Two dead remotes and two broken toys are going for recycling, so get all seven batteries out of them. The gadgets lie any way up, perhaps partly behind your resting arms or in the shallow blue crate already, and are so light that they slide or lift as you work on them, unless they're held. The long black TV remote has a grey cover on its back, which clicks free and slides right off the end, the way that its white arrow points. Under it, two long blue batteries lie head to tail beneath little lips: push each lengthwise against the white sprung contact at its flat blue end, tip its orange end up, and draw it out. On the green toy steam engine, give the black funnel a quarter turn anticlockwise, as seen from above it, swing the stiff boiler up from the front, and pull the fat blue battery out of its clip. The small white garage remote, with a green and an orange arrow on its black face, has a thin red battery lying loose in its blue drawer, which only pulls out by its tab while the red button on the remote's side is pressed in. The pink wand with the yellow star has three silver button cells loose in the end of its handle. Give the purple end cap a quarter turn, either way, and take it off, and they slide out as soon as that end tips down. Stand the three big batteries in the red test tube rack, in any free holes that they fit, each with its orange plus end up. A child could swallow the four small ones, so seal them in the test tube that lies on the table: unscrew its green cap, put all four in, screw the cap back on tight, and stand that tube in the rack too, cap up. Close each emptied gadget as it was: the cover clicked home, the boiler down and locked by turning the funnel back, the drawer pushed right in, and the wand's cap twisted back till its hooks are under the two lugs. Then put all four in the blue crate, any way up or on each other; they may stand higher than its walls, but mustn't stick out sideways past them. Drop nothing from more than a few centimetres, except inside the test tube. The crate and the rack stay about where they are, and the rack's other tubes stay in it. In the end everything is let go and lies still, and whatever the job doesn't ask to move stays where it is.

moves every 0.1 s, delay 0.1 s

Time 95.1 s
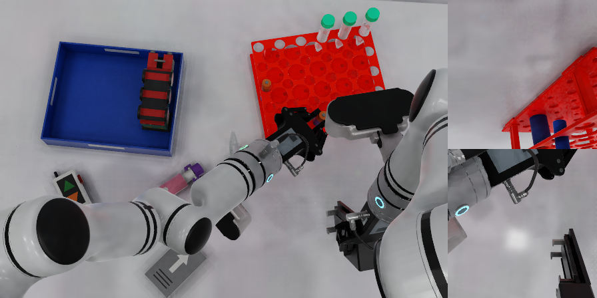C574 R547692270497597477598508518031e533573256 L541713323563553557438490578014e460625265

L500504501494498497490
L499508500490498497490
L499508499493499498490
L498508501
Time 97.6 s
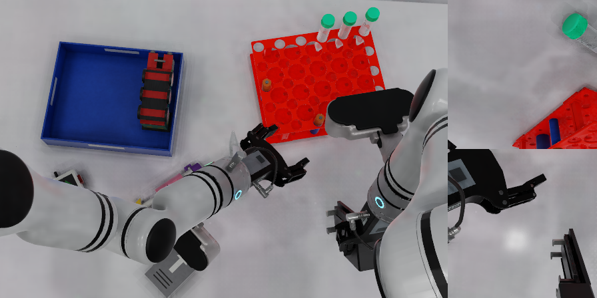C574 R547692270497597477598508518031e533573256 L524708309556568547435502576062e454603271

L474501475493499508500e512471500
L485497486496500506500
L483499485496499505500
L478502479495499506500
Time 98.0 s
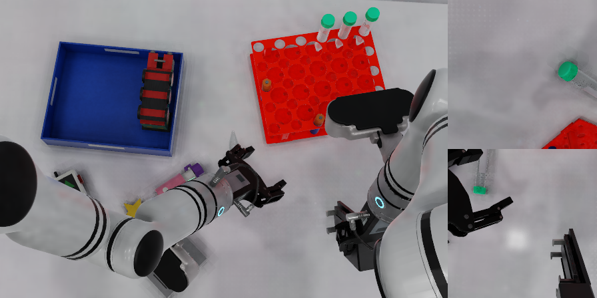C574 R547692270497597477598508518031e533573256 L516709300549577541434502575063e457594271

L474504475494499508500
L483501485496499505500
L483502484496499505500
L478503479495499507500
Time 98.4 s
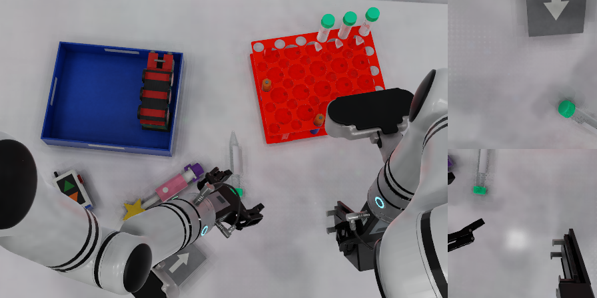C574 R547692270497597477598508518031e533573256 L507710291541584535432502574063e459589270

L475504474493499508500
L483502483496499505500
L483502484496499505500
L478503479494499507500
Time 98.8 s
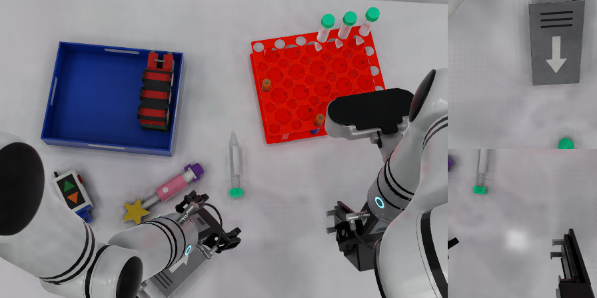C574 R547692270497597477598508518031e533573256 L499712282533590529431501573063e461585269

L475504475493499508500
L483502483495499505500
L486503485496499505500e513495496
L485504486496499505500e516495495
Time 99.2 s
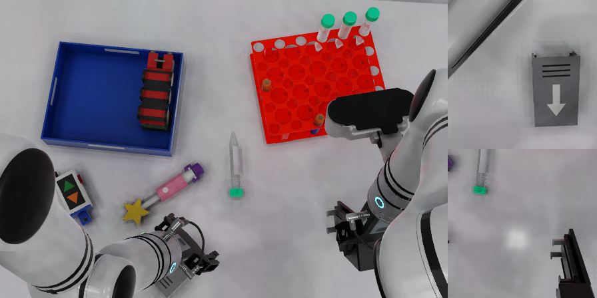C574 R547692270497597477598508518031e533573256 L490713274524595522429501571063e464583268

L487504485496501505500
L490503488496501504500
L492502490497500504500
L493502493498499503500
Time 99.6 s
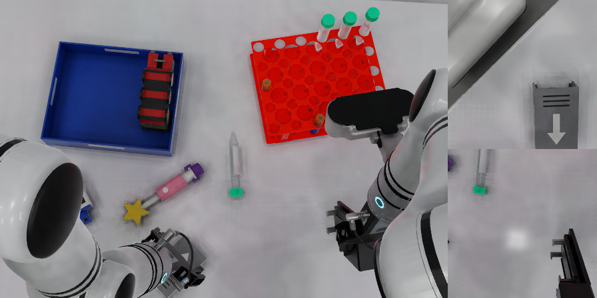C574 R547692270497597477598508518031e533573256 L485715269518597517430500571063e469582267

L496501495
L496502496499500501500
L495502496498500502500
L495502495498499503500
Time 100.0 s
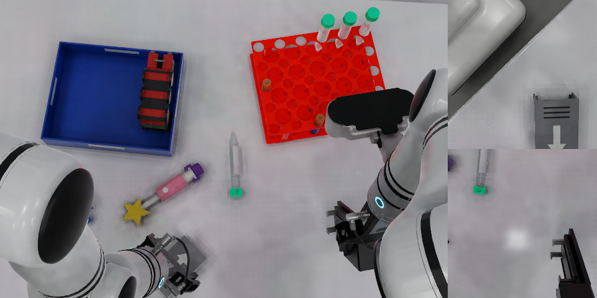C574 R547692270497597477598508518031e533573256 L483715267515598514430500571063e470581266

L495502496498499502500
L496502497
L498501499
hold
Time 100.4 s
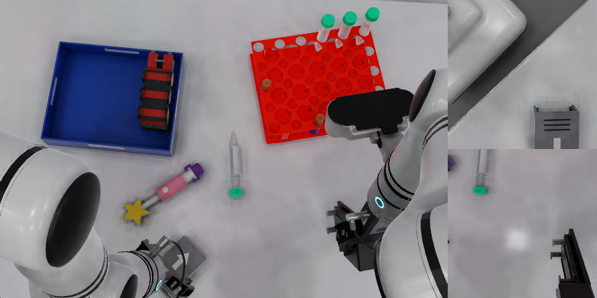C574 R547692270497597477598508518031e533573256 L482716265513598513429500570063e471582266

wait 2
L501504501
L502508501500500501500
L503516502
L503520502
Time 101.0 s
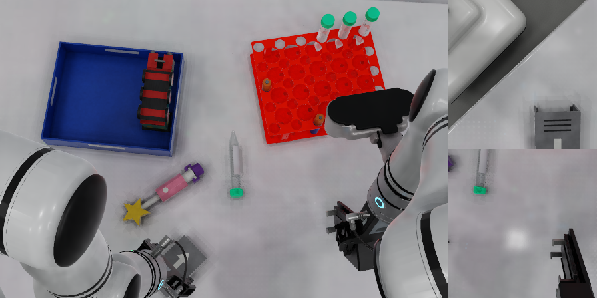C574 R547692270497597477598508518031e533573256 L483719266513598513429500571063e472584266

L502517501499501500500
L501514500
L501513500
L501512499e507511499
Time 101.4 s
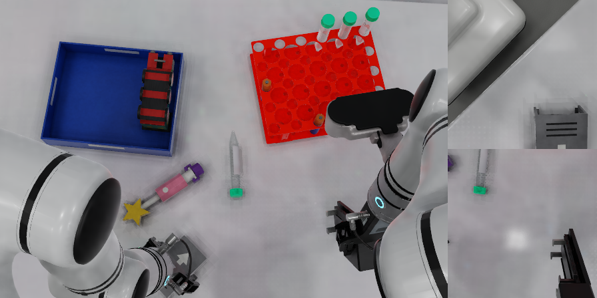C574 R547692270497597477598508518031e533573256 L483725267513598513430500571063e473590267

L501510500e507509498
L502508500
L501506500
L500507499
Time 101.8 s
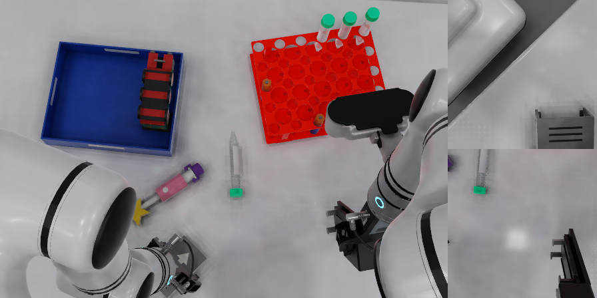C574 R547692270497597477598508518031e533573256 L484728267513598513430500571063e475593267

L501507500
L501506500
L500504500500500501460
L499502499500500501460
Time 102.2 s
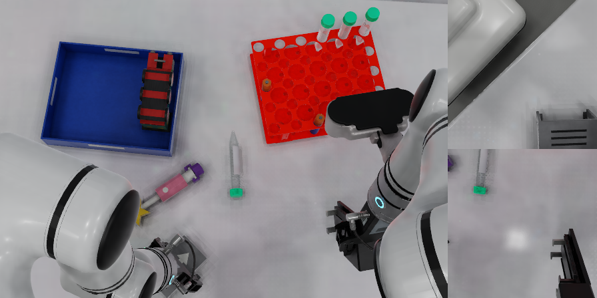C574 R547692270497597477598508518031e533573256 L484730268512598512430500571051e475595267

L500500499500500500460
L500500500500500500460
L500500500500500500460
L500500500500500500460
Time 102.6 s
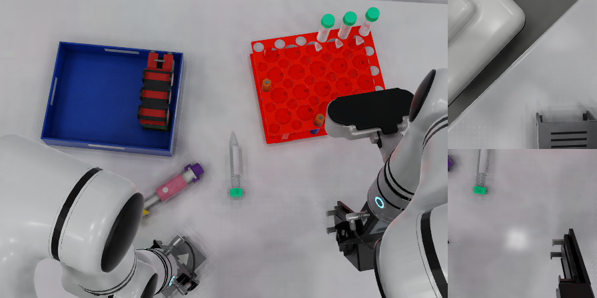C574 R547692270497597477598508518031e533573256 L484730267512598513430500571050e476595266

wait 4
L500497500
L500493500
L501483501
L501475501
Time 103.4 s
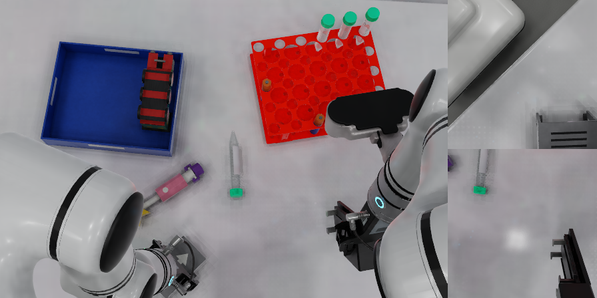C574 R547692270497597477598508518031e534573256 L484727267512599512430500572050e473592267

R496494501501502505490 L505471507498481492490
R492489502501503511490 L510471511495463484490
R490486503501505514490 L513476521492456481490
R489485503501506514490 L517480526490456480490
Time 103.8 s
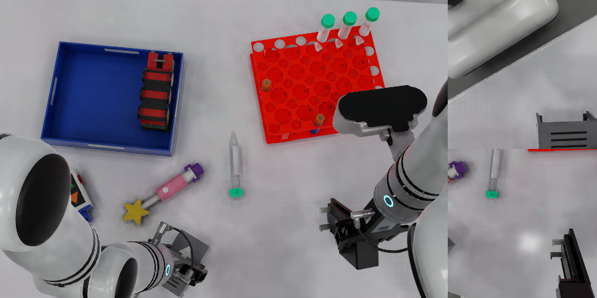C574 R544689271485596478597519516031e540569257 L489717270524596512409518538050e459586269

R489485502501505514490 L520483532487457480490
R489485502502505514490 L520486532485458481490e455508498
R490485502501505514490 L522487535483459481490e465512497
R489485503501505514490 L523487531481461481490
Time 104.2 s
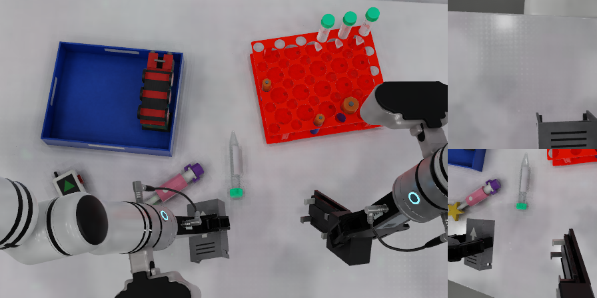C574 R540683272465592482592537512031e551565260 L499710282544589513414545476050e440588270

R489485504501505515490 L522487530478461481490
R489485503501505515490 L522486526476463480490
R491486502501505513490 L520486521477468482490
R492487502501505512490 L518488515478472484490
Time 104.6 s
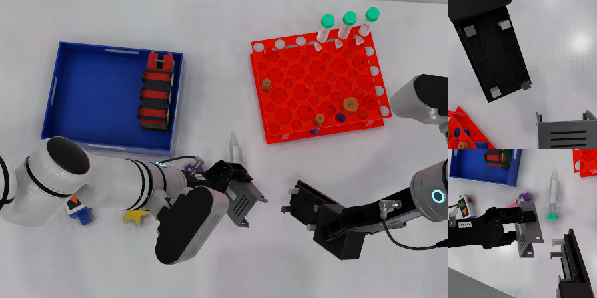C574 R536677273447584486584554508031e562564261 L508705294560579513455546423050e432594269

R494490502500503509490 L513491508484481488490e488515497
R496494501500502505490 L507494503490488493490e488512496
R498497500 L500499500496496498490
hold
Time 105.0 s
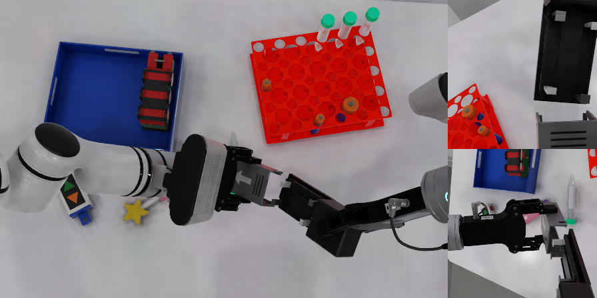C574 R534674273440579488579561506031e567564262 L512702296566574512477536409050e430597268

hold
hold
hold
L502497497501500498490
L505494494501500496490
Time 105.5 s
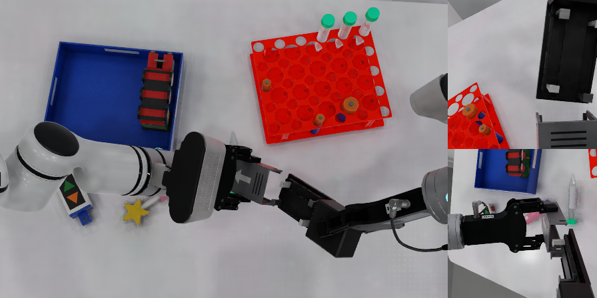C574 R534674273440579488579561506031e567564262 L513701296567573512477537410050e429598268

L503495494
L502497497
L502497499
L503497499
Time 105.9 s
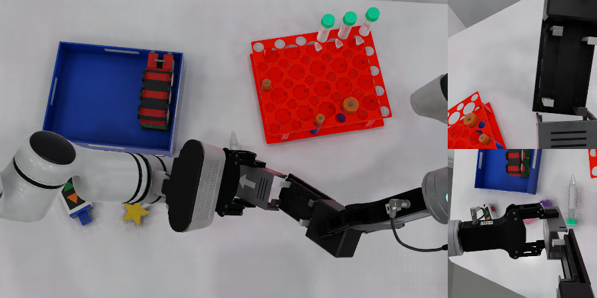C574 R534674273440579488579561506031e568564262 L514700293569572512478537410050e427598267

L503497501
L502498503
L503497503502501500490
L503496500503503501490
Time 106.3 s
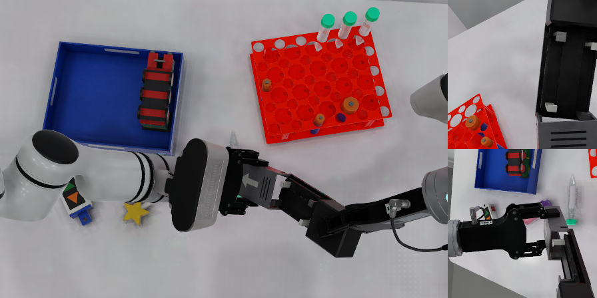C574 R534674273440579488579561506031e568564262 L514699294568572513478538410050e427598267

L504495499505505501490
L504494500508506500490
L503495500507505500490
L502497499504503500490
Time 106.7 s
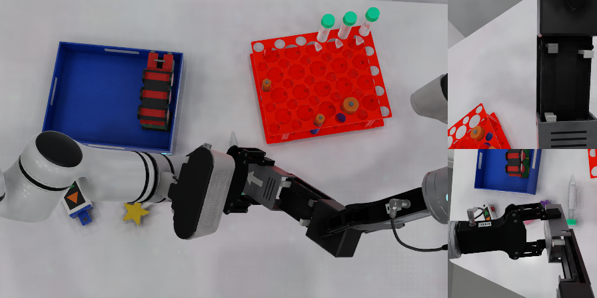C574 R534674273440579488579561506031e568564262 L516697294569571514471545416050e427597267

L501498500
hold
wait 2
L502498498
L504496496
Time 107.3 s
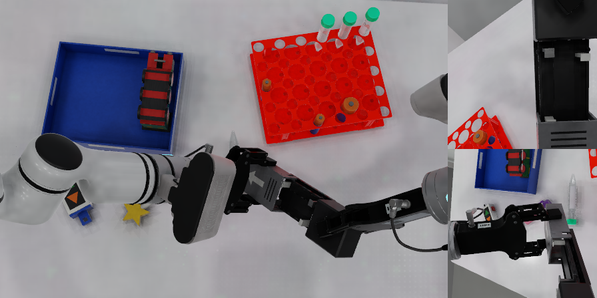C574 R534674273440579488579561506031e568564262 L516696294569571515470547417050e427596267

L508491492
L512486489
L515482486
L515481486
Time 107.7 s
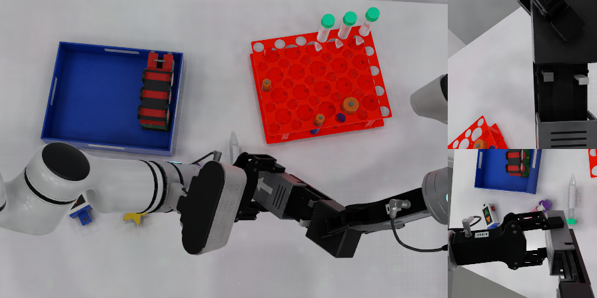C574 R534674273440579488579561506031e568564262 L520692289569571515470547417050e427594267

L515482487
L514484488
L510488491
L507492493
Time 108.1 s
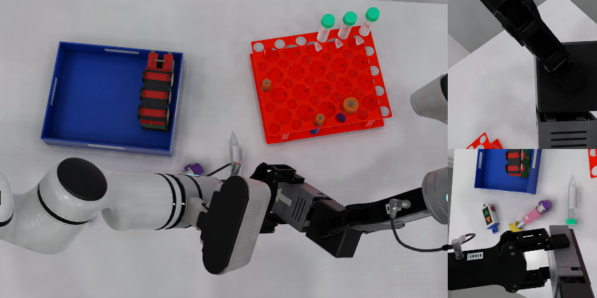C574 R534674273440579488579561506031e568564262 L525685285569571515470547417051e429589267

L503496497
L503497498
L503497498500500499514
L503497498500501499514
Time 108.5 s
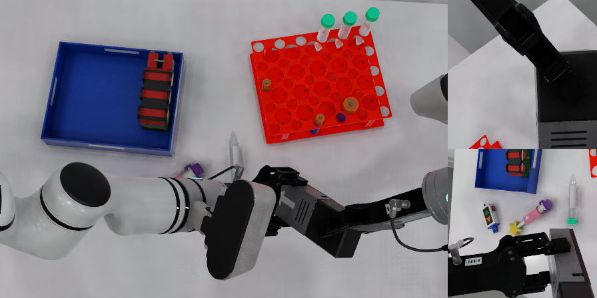C574 R534674273440579488579561506031e568564262 L525685285569571515470547417051e430588267

L503497498500501500512
hold
hold
hold
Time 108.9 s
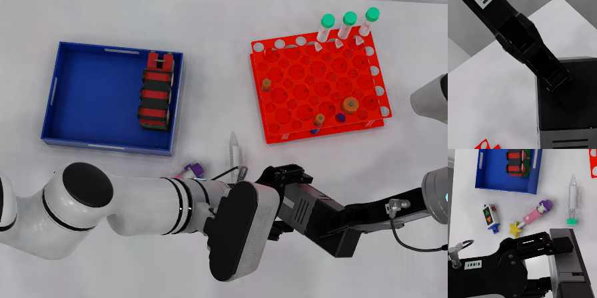C574 R534674273440579488579561506031e568564262 L526684284569571515469547417063e430588267

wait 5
L497497499
L494493498
L485484497
L478476496
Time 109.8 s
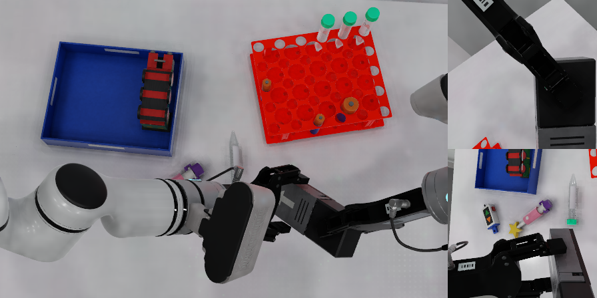C574 R534674273440579488579561506031e568564262 L523681283569571514469547417063e428584265

R496506503511483502490 L476477497489492498500
R493512506523466503490 L478480497477485496500
R491514508526461504490 L479486500475484495500
R491513508526460505490 L479489502476484494500
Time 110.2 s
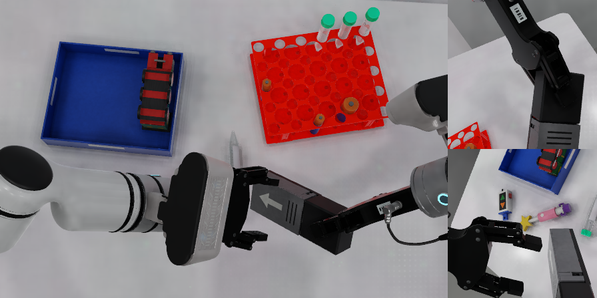C574 R532678275442580486565556552031e568566263 L514674281570571507486523404063e424575261

R489510509526461506490 L477496502475484493500
R489509509527461506490 L476498503476485492500
R488506511528462507490 L475502503476485492500
R487504512527463508490 L476503502476486491500
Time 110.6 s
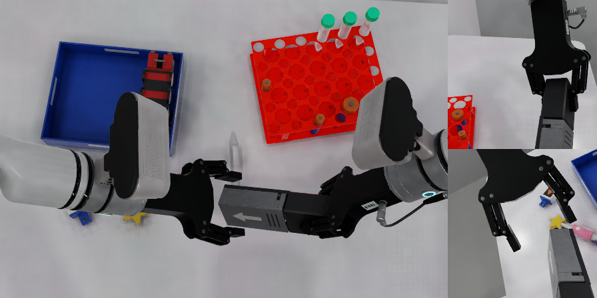C574 R527681280443581486515527595031e568570265 L504673282576565499510488401063e421576260

R485501513528463508490 L479505502476487489500e484531502
R484499513529463509490 L480505502476488489500e485537502
R482495514530464509490 L483507500476490488500
R483493517532466509490 L487506500477492487500
